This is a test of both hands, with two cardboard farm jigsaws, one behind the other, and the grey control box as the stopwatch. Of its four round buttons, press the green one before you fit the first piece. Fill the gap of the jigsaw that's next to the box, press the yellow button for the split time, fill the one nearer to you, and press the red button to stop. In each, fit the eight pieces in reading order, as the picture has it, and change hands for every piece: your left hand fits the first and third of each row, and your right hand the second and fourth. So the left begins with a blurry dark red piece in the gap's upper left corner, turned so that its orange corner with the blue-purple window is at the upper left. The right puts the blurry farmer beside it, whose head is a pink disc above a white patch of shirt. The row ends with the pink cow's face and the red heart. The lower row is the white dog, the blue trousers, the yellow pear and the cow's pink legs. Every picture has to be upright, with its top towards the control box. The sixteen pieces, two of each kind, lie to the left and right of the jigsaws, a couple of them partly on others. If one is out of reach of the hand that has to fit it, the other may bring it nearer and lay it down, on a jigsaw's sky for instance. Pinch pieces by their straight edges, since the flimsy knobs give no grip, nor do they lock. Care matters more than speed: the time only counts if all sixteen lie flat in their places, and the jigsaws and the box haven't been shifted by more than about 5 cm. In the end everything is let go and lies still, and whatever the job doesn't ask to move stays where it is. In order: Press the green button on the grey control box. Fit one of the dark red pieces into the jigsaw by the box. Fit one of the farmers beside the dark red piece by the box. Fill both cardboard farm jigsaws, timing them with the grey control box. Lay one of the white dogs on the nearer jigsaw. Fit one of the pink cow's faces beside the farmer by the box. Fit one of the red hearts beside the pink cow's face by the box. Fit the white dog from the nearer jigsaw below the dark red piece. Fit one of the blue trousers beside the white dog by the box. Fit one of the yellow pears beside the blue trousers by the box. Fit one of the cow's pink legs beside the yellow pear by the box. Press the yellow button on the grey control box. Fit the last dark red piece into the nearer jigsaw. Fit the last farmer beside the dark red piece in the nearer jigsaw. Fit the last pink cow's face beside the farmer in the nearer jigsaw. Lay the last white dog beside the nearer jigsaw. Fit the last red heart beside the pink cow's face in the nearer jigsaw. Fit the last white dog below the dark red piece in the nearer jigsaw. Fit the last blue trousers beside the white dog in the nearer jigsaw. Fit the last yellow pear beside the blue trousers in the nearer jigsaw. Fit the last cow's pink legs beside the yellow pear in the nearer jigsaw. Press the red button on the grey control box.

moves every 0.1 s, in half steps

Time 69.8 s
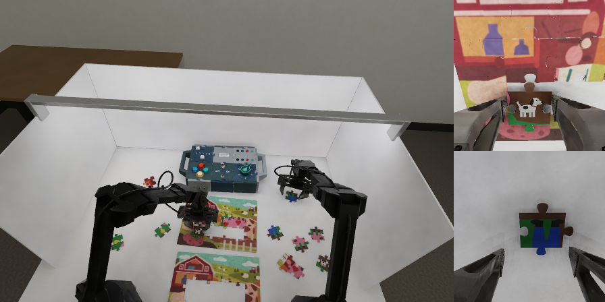C547 R576730389499600499595500470066 L477736355499599490401500511049

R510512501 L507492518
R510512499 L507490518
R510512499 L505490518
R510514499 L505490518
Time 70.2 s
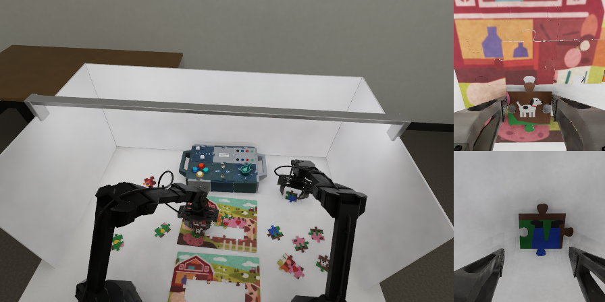C547 R576731389499600499595500470066 L477736356500600490401501511049

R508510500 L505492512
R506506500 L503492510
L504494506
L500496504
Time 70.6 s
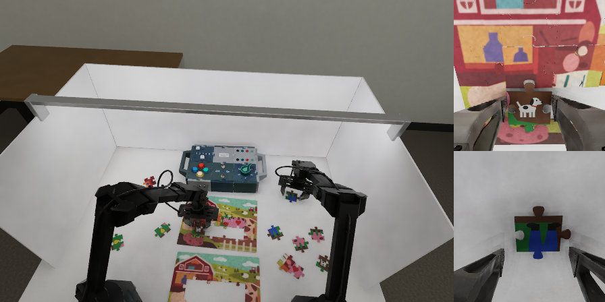C547 R577732389499600499595500469066 L477735357501600491401502511049

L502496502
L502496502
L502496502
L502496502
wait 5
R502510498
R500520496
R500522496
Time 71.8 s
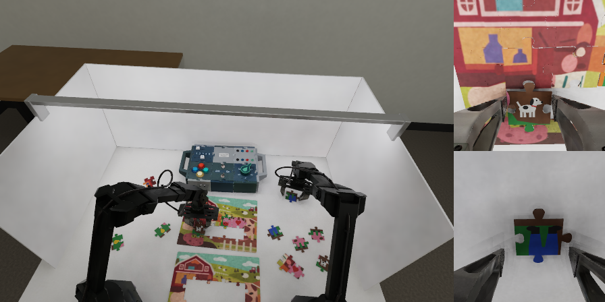C547 R577733390499600499595500469066 L477735358501600491401502511049

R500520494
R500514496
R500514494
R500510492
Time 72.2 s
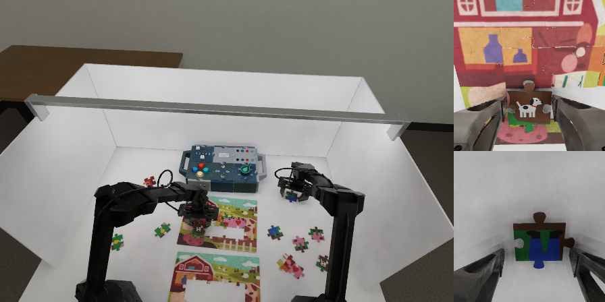C547 R577736390499600500595500469066 L477735358501600491401502511049

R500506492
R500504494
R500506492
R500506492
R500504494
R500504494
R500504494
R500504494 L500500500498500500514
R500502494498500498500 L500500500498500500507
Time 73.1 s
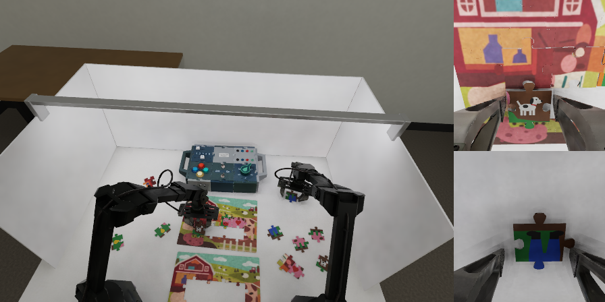C547 R577736390499600500595500469066 L478734358501600491401502511054

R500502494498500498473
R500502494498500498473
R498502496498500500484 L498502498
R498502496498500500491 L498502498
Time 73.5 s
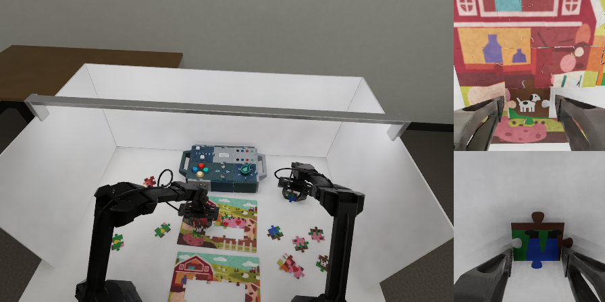C547 R577736390500600499595500469049 L478734358501600491401502511056

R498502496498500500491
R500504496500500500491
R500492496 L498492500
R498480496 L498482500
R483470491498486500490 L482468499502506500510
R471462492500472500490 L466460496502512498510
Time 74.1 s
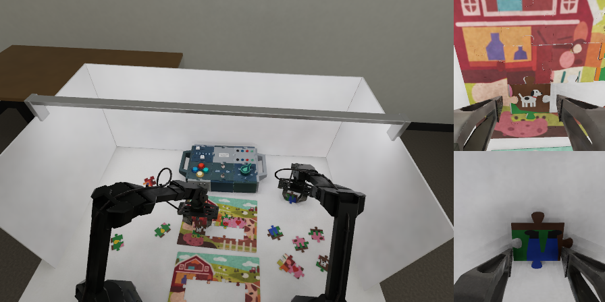C547 R577735387500600497596499472049 L477731358501600491401502514062

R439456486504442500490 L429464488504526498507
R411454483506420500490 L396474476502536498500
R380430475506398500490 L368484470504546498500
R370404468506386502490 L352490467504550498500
